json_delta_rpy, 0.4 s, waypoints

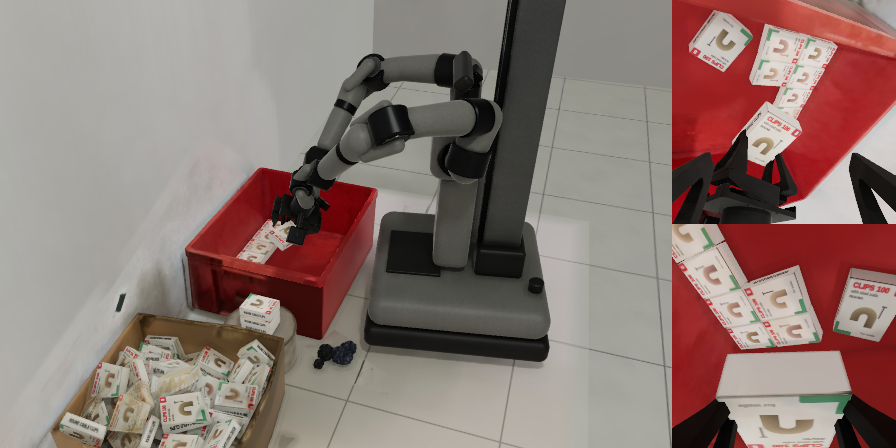R 446 -32 205, 41 8 -91, -76 57 -30, 56. L 419 100 313, 40 -28 -87, 92 16 37, 85. Camera 93 1577 1354, 11 -82 -56, -99 -13 0

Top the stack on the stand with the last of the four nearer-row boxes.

{"right": {"position": {"x": -0.7, "y": 17.4, "z": 37.8}, "rotation": {"roll": -2.5, "pitch": -3.4, "yaw": 18.0}, "grip": 0.49}, "left": {"position": {"x": 1.5, "y": -13.0, "z": 3.4}, "rotation": {"roll": 0.1, "pitch": -2.2, "yaw": -4.7}, "grip": 0.95}}
